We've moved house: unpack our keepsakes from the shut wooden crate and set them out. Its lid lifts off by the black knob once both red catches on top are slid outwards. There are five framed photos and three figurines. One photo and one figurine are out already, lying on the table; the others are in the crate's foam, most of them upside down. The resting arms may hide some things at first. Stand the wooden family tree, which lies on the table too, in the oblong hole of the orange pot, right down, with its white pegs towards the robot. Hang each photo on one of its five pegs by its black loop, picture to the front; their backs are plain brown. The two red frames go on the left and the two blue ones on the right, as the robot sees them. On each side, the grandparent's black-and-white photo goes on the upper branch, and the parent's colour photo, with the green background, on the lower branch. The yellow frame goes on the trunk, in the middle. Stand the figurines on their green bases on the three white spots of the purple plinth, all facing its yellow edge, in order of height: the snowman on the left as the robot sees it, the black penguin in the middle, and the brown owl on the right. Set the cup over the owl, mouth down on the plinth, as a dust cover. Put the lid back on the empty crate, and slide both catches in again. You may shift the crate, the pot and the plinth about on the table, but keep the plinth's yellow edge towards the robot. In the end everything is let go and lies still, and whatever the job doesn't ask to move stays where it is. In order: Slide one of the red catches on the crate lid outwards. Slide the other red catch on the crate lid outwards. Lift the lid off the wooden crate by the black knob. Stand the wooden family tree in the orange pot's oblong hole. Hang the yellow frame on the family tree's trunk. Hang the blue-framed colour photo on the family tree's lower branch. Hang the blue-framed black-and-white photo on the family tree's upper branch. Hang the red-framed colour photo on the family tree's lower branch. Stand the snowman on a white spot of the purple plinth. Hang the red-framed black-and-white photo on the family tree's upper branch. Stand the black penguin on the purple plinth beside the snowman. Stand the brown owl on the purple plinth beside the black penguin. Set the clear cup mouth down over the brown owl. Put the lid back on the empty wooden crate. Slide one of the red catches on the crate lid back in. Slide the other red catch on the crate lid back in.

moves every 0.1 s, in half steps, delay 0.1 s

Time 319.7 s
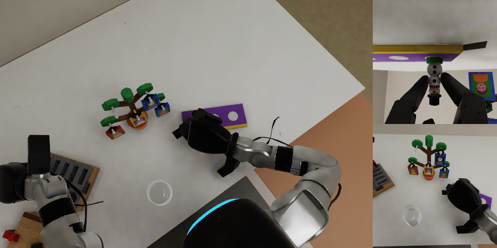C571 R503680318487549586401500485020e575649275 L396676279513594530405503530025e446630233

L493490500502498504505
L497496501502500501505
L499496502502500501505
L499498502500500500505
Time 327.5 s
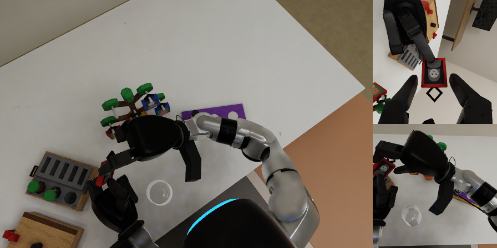C571 R456637274413541472473413458054e540646290 L453644268522424561410508543011e485666192

R496502500503500499505
R498500499503500499505
R498500499500500500505
R500498500500500500505
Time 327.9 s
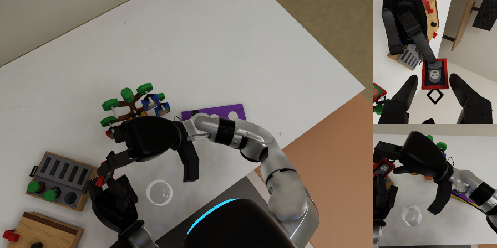C571 R455638274413541472472414458054e539646289 L453644268522424561410508543011e485666192

R500498500500498500478
R500500500500498500478
R500500500500500500486
hold
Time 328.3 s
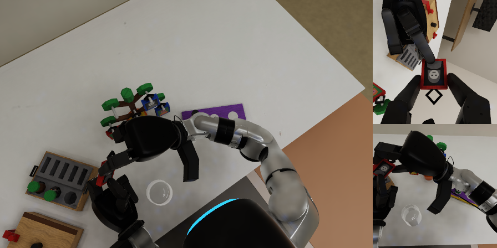C571 R455637273413541472473414457043e539646290 L453644268522424561410508543011e485666192

hold
hold
R500500500500500500506
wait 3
L500500500500500500540
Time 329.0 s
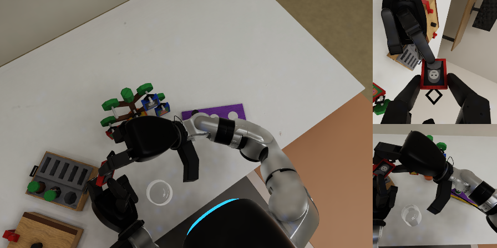C571 R455637273413541472473414457043e539646290 L453644268522424561410508543011e485666192

L500500500500500500540
L500500500500500500530
L500500500500498500520
L500500500500498500514
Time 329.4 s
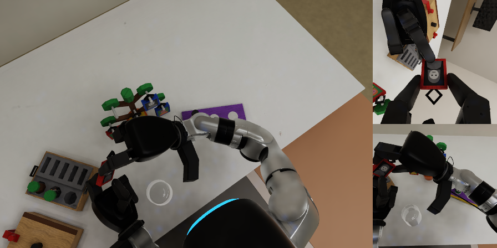C571 R455637273413541472473414457043e539646290 L453644268522424561410508543034e485666192

L500500500500500500511
L500500500498500499509
L500500500498500499508
L499500502500500500507
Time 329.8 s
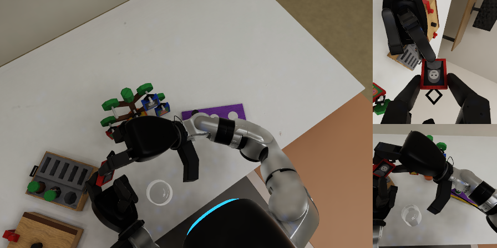C571 R455637273413541472473414457043e539646290 L453644268522423561410508542039e485666192

L501502503500502500506
L499502502500500500506
R514492497512504484500 L493528481498500499506
R528484494526508467500 L486552463500502500506
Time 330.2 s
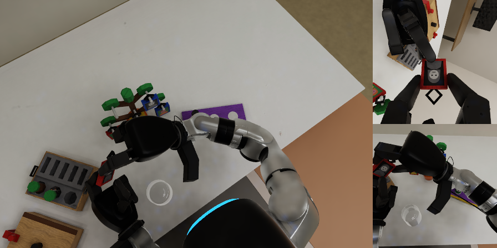C571 R455638274415545474469416455043e540644291 L453645267522424561410508543039e485666191

R535478496536512454500 L478552460496500502506
R534476498539514449500 L475538468495498508506
R530488512543516444500 L470522481482500521506
R524500525545518441500 L461516487471500534506
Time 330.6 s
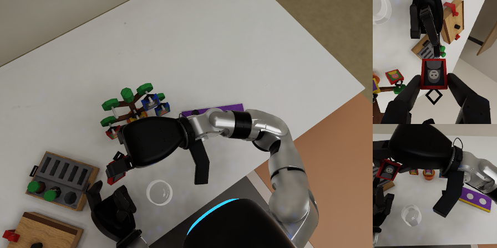C571 R462635274432573495443443440043e544635294 L450652262527428564411506544039e483663187

R515514543544518438500 L450510489458502547506
R512530555545520436500 L444510491451502554506
R502544575545522436500 L437508491448502559506
R495552587545524436500 L434508491448502559506
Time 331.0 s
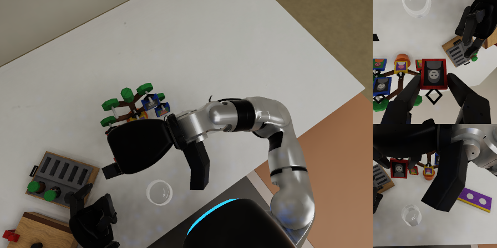C571 R463639281468590528424493435043e537622296 L442655261551465579414490551039e471655183

R489552588538522448500 L430506491448500559506
R489546588531520458500 L428504490450500561505
R484538582519514477500 L425502491450500563505
R478528579512510489500 L425500491450500563506
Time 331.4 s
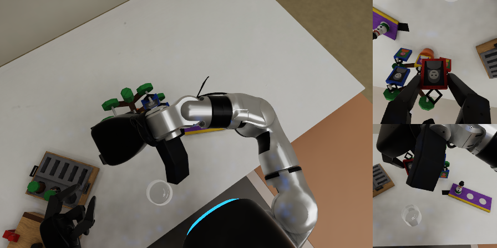C571 R461646292490589544422520441043e530618294 L433658260559507580422480559040e461647182

R485514557505508496500 L424496490450500563506
R493502533504506498500 L424494490452500564505
R499496516 L421492490452500564505
R498492511 L421492490452500564506
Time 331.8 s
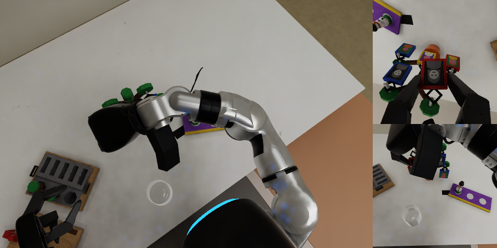C571 R459649297493589545421523443043e526617293 L423660259550558564436474573040e453635184

R498492511 L421492490452500564506
R498492511 L424496490450500563505
R497494508 L425494491455500559505
R500496504 L428494490459498557506
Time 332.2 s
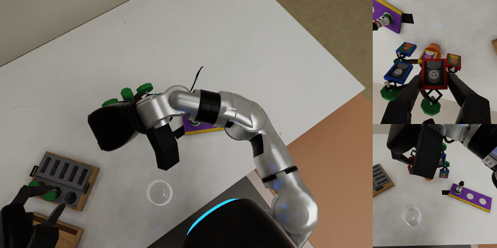C571 R459648298493588546420523444043e526617293 L415661258530586542449477583040e449628188

L443502492470498543506
L454508494480496532505
L468520506491494518505
L476532511497494512506
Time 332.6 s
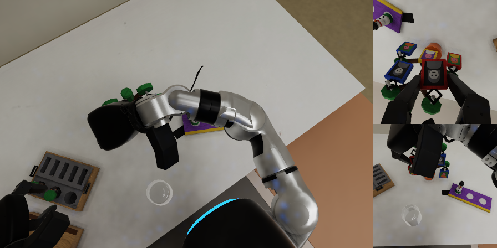C571 R459648299493588547420524444043e526617293 L410666258515595526455483588040e447627192

L479518508502494508506
L477496499502494508505
L474478500505494508505
L476474504507494507506
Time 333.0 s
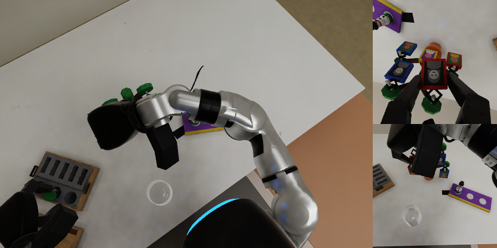C571 R459648299493588547420523444043e526617293 L410672259514596524455485588040e447630193

L476472504507494507506
L479472503507494507505
L482474503507496504505
L486480503505496503506
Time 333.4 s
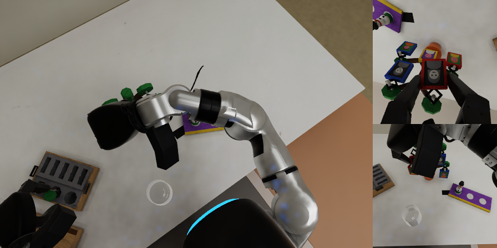C571 R459648299493588547420523444043e526617293 L408670259511596526453482587040e447630193

L494490501503498502506
L497496501500500500505
L500498500500500500505
L500500500500500500506
